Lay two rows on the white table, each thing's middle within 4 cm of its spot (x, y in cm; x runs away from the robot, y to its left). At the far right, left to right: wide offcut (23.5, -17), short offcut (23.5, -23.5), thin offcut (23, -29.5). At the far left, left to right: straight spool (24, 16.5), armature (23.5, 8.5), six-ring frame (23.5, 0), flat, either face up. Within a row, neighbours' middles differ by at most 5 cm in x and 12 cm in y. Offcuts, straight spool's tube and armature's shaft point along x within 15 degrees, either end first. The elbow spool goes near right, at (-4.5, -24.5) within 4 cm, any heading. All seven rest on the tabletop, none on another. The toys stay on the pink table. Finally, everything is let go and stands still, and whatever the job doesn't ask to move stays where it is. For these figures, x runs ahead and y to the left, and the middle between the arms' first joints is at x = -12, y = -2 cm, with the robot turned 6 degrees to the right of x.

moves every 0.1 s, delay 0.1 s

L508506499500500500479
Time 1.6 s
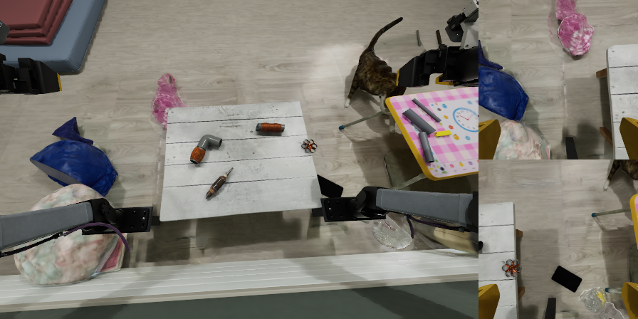C570 R612581332500588547600498503093 L391579322496587549600502504093

L516511498500501500479
L529520496501502500488
L536520495504503500500
L545523494506504500500
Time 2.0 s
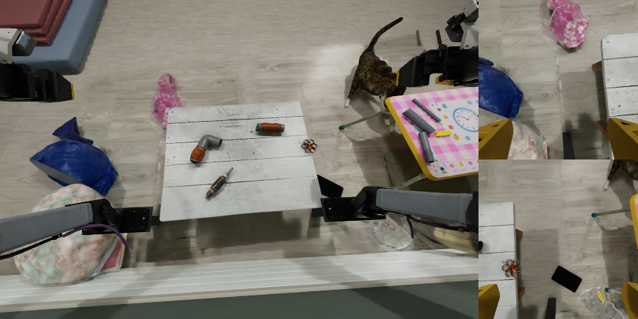C570 R612581332500588547600498503093 L400587320500590544600501497072

L550526495507505499500
L556532497507506498500
L558535499508506497500
L559535501508506497500
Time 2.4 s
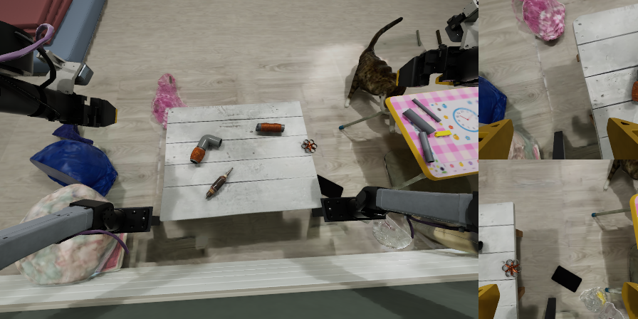C570 R612581332500588547600498503093 L419601314507590543598500482072

L560534503509506496500
L561533504509505495500
L563533505509505494500
L562533506508505494500
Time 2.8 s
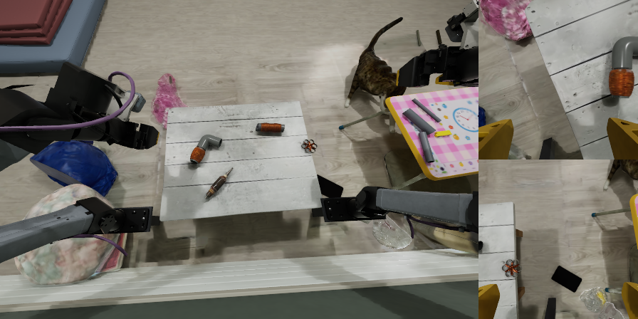C570 R612581332500588547600498503093 L439616310515589543595500468072

L561534507507505494500
L554529508507503494500
L549523508507501494500
L539515509507499494500
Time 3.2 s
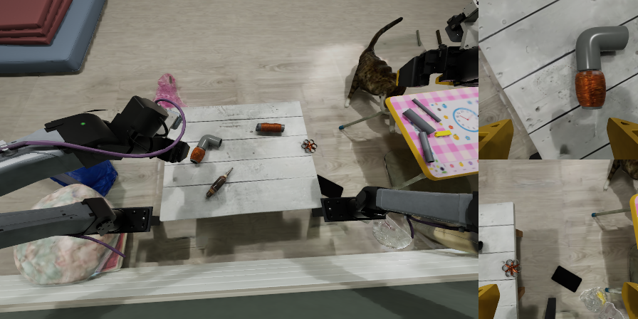C570 R612581332500588547600498503093 L456629308521589541591498459072

L532511508506498495500
L522507507505497496500
L517506506504497497500
L510503505504497498500
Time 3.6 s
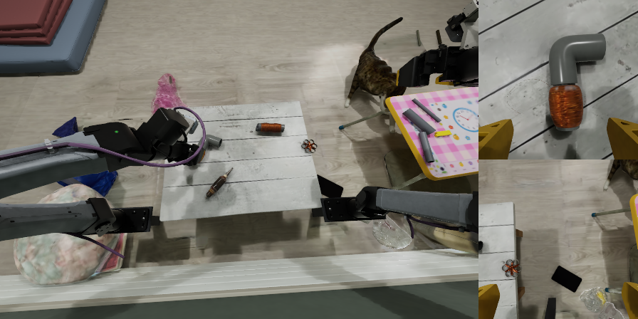C570 R612581332500588547600498503093 L465633309524587543591496458072

L505501505503497499500
L502500504503497499500
L501500504502497500500
L501500503502498500500
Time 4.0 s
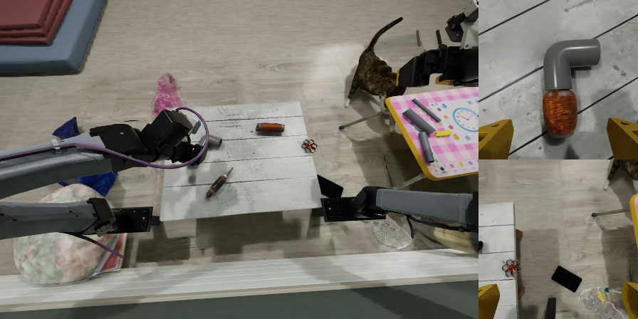C570 R612581332500588547600498503093 L466633309525586545591496459072

L500501503
L501500503
L501500503
L501500503
L501500503
L500501503
L501500502
hold
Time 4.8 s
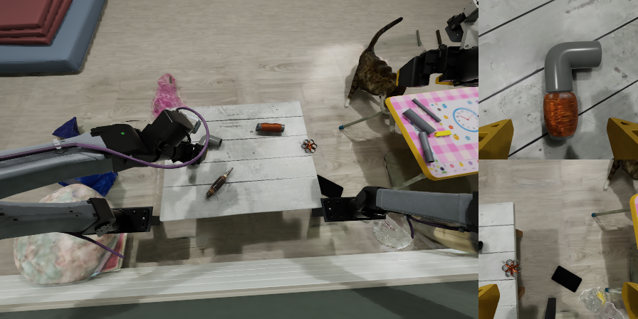C570 R612581332500588547600498503093 L466633310524586545591496459072

hold
hold
hold
L501511502501498500500
L503521503
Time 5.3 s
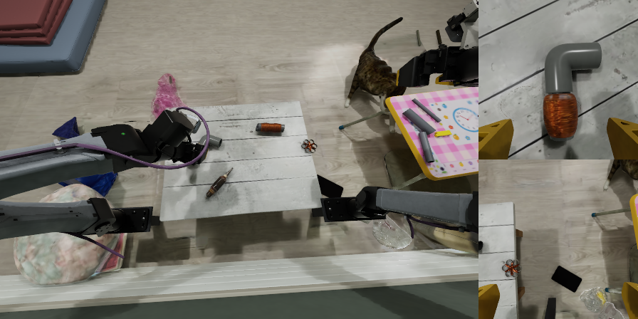C570 R612581332500588547600498503093 L466633310524585546592496460072

L504532505500496500500
L506535507500495500500
L508530510501496498500
L509525512502498497500
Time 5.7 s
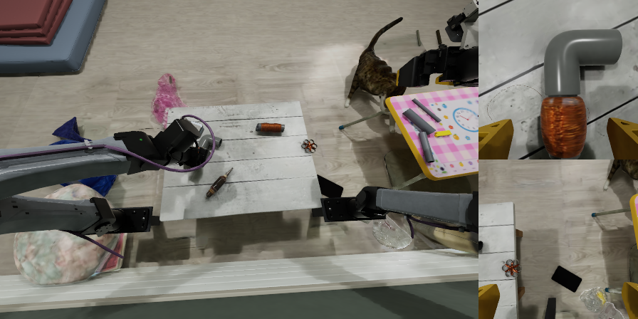C570 R612581332500588547600498503093 L467645310519587545593498463072

L508519512503499497500
L507516513503499497500
L506513511502499497500
L504512510
